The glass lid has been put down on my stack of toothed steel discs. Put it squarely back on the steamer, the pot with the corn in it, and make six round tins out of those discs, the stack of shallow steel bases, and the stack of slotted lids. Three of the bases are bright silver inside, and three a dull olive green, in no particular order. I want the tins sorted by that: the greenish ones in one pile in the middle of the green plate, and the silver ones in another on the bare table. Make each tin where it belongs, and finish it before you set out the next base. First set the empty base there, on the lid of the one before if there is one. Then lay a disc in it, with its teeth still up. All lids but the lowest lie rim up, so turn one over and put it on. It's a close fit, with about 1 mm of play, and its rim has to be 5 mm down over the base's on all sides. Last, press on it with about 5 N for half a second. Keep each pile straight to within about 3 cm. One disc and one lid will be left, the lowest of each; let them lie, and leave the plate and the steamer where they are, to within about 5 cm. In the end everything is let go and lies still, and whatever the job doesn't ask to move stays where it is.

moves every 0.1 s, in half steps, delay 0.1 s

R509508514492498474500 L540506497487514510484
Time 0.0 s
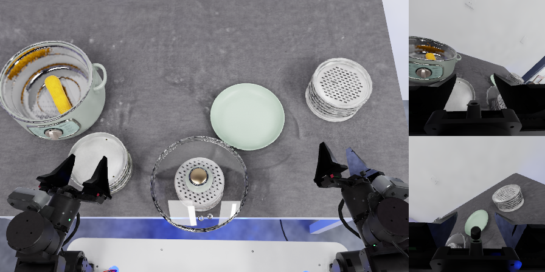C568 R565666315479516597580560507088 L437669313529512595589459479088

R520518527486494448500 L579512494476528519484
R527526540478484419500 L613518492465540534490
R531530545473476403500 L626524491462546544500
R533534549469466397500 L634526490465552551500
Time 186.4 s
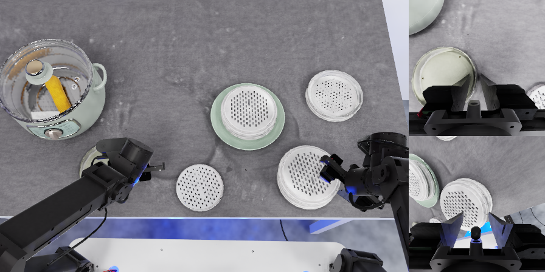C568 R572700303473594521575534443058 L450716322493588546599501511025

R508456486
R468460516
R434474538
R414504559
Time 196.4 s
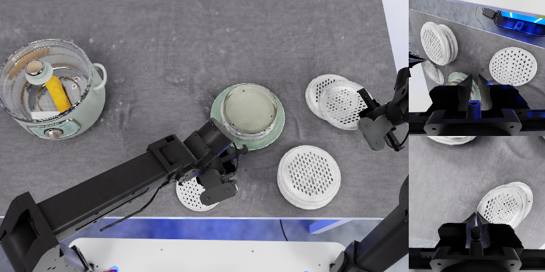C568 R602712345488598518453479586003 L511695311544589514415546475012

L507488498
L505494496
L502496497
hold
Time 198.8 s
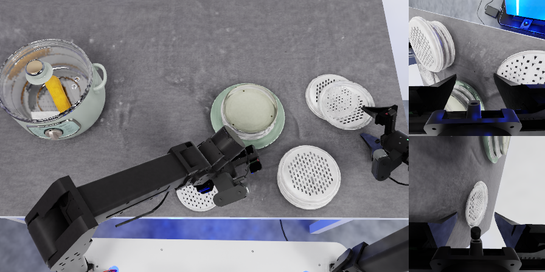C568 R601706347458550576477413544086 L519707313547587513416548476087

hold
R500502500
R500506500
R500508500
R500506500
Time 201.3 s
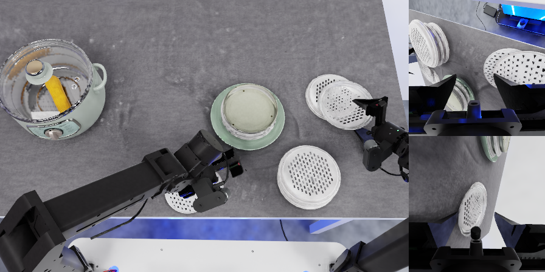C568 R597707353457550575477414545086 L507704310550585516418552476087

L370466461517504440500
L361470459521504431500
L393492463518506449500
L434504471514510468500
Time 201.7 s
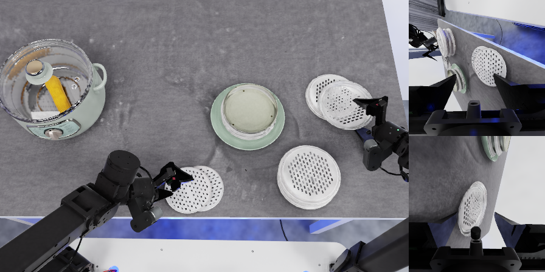C568 R598707353457550575477414545086 L481700303575562524441578479087

L472522487509508482500
L493538492508506486500
L504522498507504490500
L505498504508502493500
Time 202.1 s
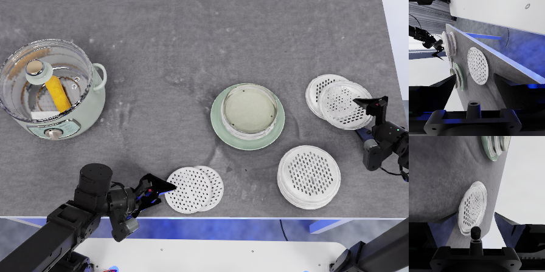C568 R598707353458550575477414545086 L475706300582553524450585483087

L503490502505502496500
L501496498
L501496498
L501496498
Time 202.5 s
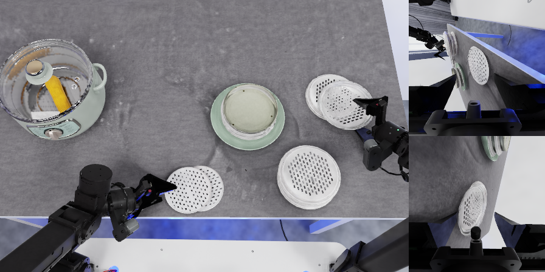C568 R598707353458550575477414545086 L475706301582551525451586485087

hold
hold
hold
hold
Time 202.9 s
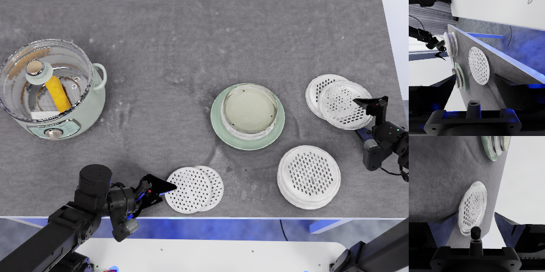C568 R598707353458550575477414545086 L475706301583550525452586486087

L500502500
L500504500
L500506500
L500508500
L500508500
L500506500
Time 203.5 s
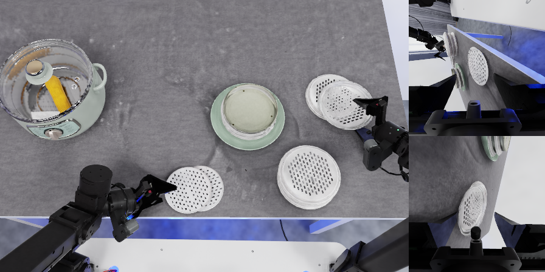C568 R598707353458550575477414545086 L475707301583550524452586485087

L500506500
L500508500
L500500500
L500500500500500500500
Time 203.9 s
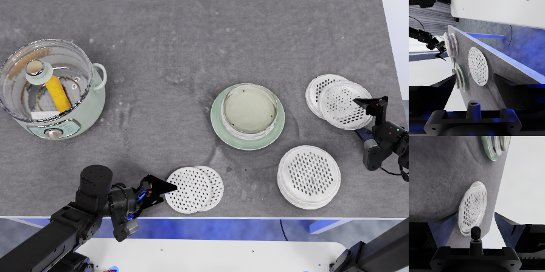C568 R598707353458550575477414545086 L476707301583549524452587487087

hold
hold
hold
hold
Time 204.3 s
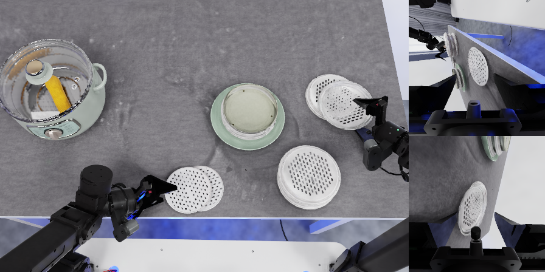C568 R598707353458550575477414545086 L476707301583549524452587486087

R500494500500500500460 L512500504
R500486500500500500460 L524500505
R496470502504498501460 L527500510
R498454506507498500460 L525500513
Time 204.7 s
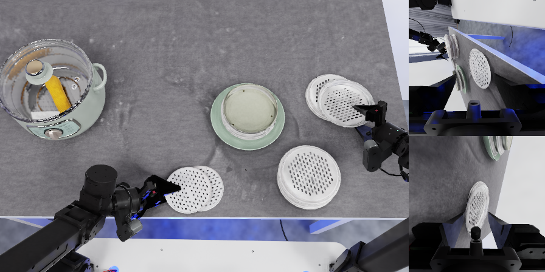C568 R598708353459553574477415547049 L479707301584549523453587487087

R498446506507498500460 L519500511
R496442505504498501472 L513500510
R496438505504498501490 L505500506
R496432505504498501490 L501500506
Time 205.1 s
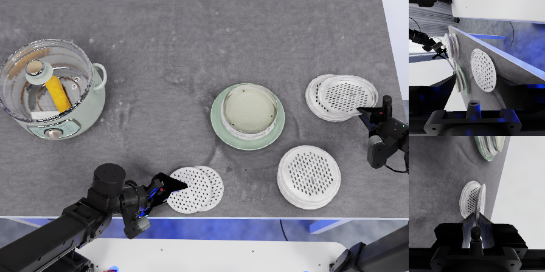C568 R598701353459552575477415547010 L482707302584549523453587487087

R496430502506498502490 L499500504
R495428504505496504490 L499500504
R486440502488516526490 L499500504
R477452501473534550491 L500500503
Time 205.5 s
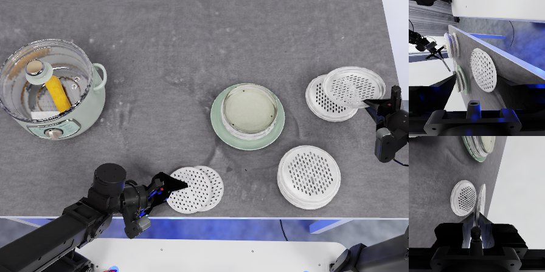C568 R598691353460553575479415548010 L482707302584549524452587487087

R468462499460552570490
R470462500453562580490
R470462500453568584490
R472464501454570585490
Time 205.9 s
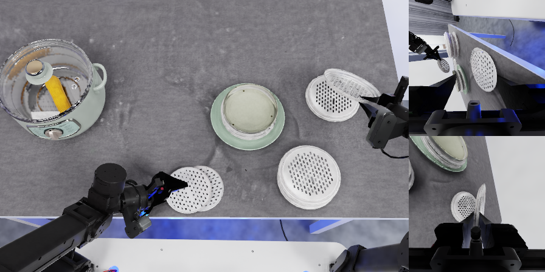C568 R593686352462557573529433568010 L482707302583549524452587486087

R470466500457572585490
R469464502458574583490
R470466503461574583490
R470466503464576583490
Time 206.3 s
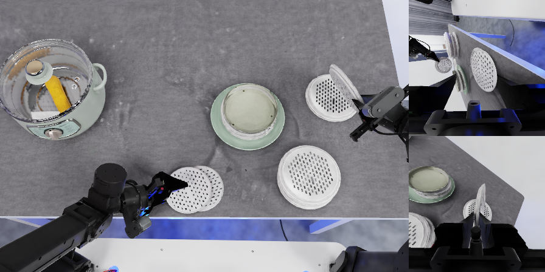C568 R588684351466562571581481556010 L482707302583549524452587487087

R470468503467578582490
R469466505468580581490
R471470506469580582490
R472470504472580581490
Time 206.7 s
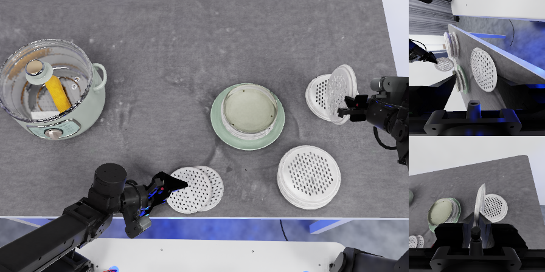C568 R582681350470565570594534508010 L482707302583549524452587486087

R472470507477582582490
R471472506477584582490
R472474507479584582490
R472474507482584581490
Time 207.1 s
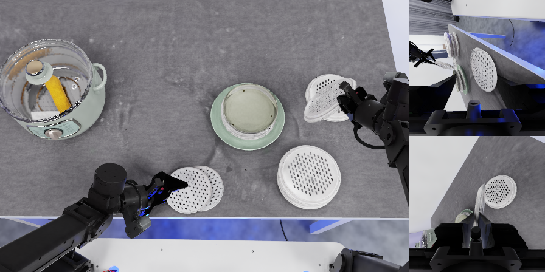C568 R576680349475567570558568455010 L482707302583549524452587487087

R475478507485584581490
R474478508487584582490
R478478509490574570491
R481478509495562561490
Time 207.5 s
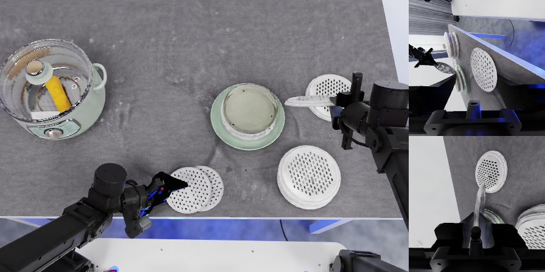C568 R571680349480568571492571430010 L482707302583549524452587487087

R490478510501536536491
R497478510506516515490
R500478510509504504490
R499476512512500501490
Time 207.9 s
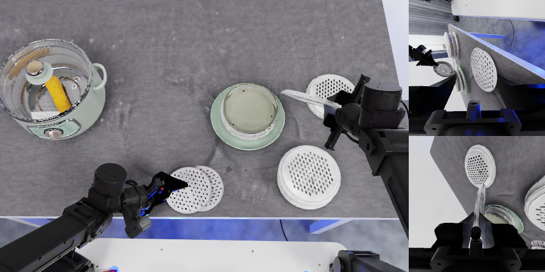C568 R570680349483568571464563431010 L482707302583549524452587487087

R497478510510500500491
R497476510510498500491
R500482507507498500491
R499488504
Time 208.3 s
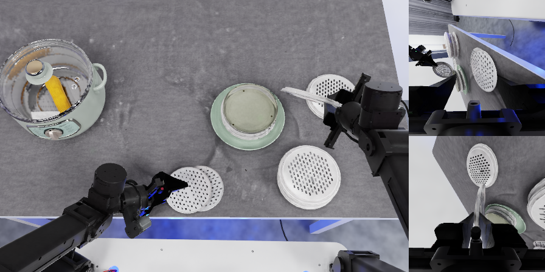C568 R569679349483566573463565433010 L482707302583549524452587487087

R498492503
R499496502
hold
hold
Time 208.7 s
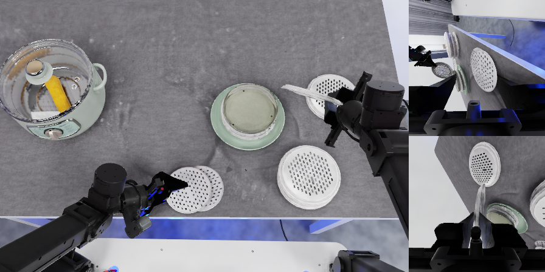C568 R569677350482565574464566434010 L482707302583549524452587487087

hold
hold
L500494500499498502460
L500490500499498502460
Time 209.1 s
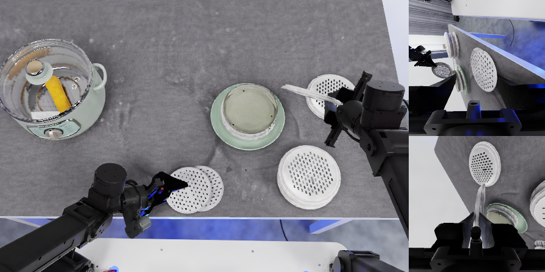C568 R569677350482565574464566434010 L482707302583550525452587486081

L498484499499500502460
L498482499499500502460
L500476497499500502460
L500474497499500502473
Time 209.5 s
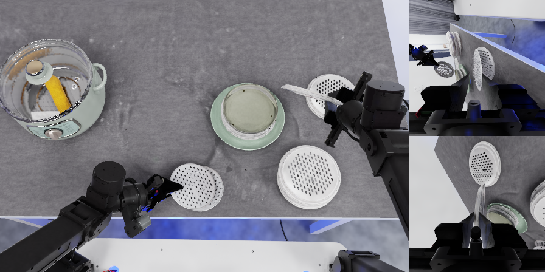C568 R569677350482565574464566434010 L482702303583549525452587487020

L498472496497500500490
L496470495496500502491
L497462498497500500491
L497462498
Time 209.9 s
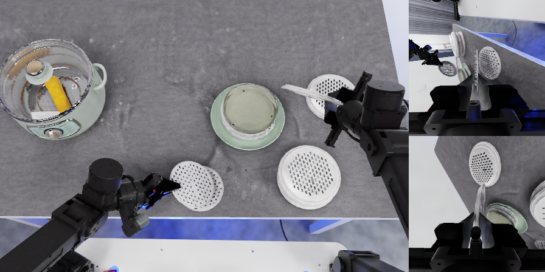C568 R569677350482565574464566434010 L482696303583549526452587487011

L521450518490486507491
L545436541484470515491
L566430569479448522491
L571438582477434525491
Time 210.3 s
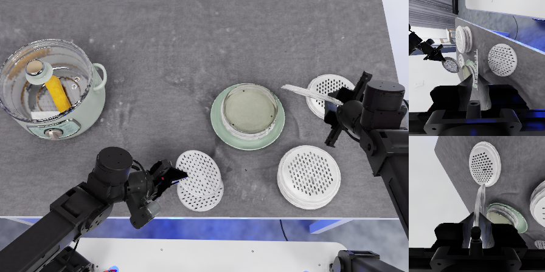C568 R569677350482565574464566434010 L489684308577555532450583478011

L577454594482424521491
L579466598490418517491
L582480601499416512491
L584484602506416505491
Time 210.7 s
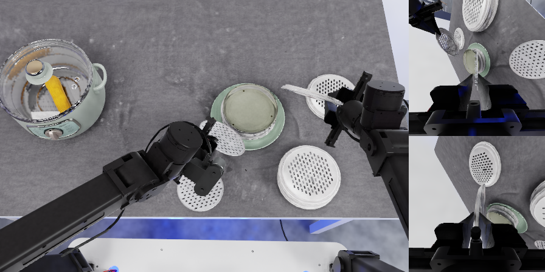C568 R569677350482565574464566434010 L506675325549567555456574449011

L584506602517420497491
L582522601526422492491
L562546581526440492491
L543558559524456491491
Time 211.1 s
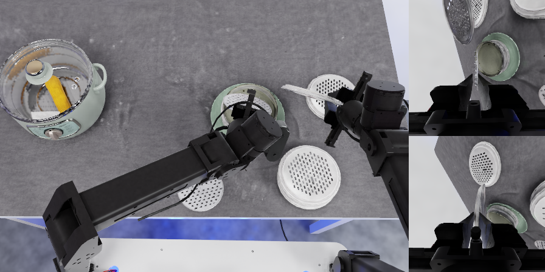C568 R569677350482565574464566434010 L524678343518560578482580443011

L519554534516476492491
L508546516509488494491
L502522507504496495491
L502508504
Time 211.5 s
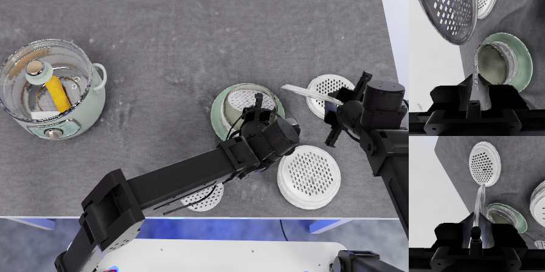C568 R569677350482565574464566434010 L527688349508553584492585447011

L502502504
L502502504
hold
hold
hold
